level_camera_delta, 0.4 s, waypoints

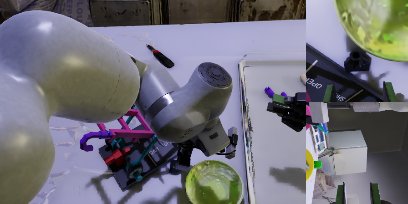R 242 621 471, -94 -14 30, 13 -99 -4, 29. L 7 765 418, -20 98 4, -20 0 -98, 55. Camera 846, -7 78 63, 100 9 0

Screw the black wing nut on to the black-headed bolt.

R500500500500500500501 L503505502499500499499
